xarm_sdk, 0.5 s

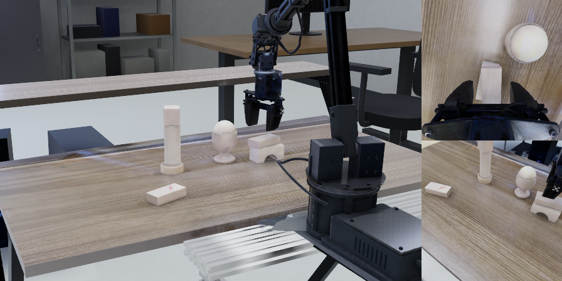R 343 -95 77, 1 1 -100, 98 21 1, 46. Camera -542 491 345, 85 -45 -28, -47 -88 0
arm.set_servo_cartesian([342.7, -95.2, 76.5, 179.3, -0.2, 102.2])
arm.set_gripper_position(748)

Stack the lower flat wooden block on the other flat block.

arm.set_servo_cartesian([345.0, -103.0, 70.5, 179.5, 0.1, 102.1])
arm.set_gripper_position(750)
